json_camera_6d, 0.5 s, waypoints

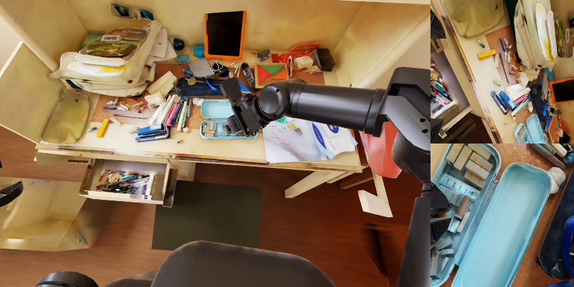R 65 -56 764, -15 11 98, 89 -42 19, 11. L -510 73 530, 48 -36 80, 83 49 -27, 94. Camera 714, 0 -41 -91
{"right": {"position": [0.065, -0.056, 0.764], "rotation": [-0.430, -0.902, 0.039, 0.890, -0.416, 0.187], "gripper": 0.011}, "left": {"position": [-0.510, 0.073, 0.530], "rotation": [0.299, -0.792, -0.532, 0.827, 0.493, -0.270], "gripper": 0.094}}

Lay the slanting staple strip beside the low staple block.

{"right": {"position": [0.021, -0.068, 0.763], "rotation": [0.004, -0.997, 0.071, 1.000, 0.004, -0.005], "gripper": 0.007}, "left": {"position": [-0.510, 0.073, 0.530], "rotation": [0.299, -0.792, -0.532, 0.827, 0.493, -0.270], "gripper": 0.094}}
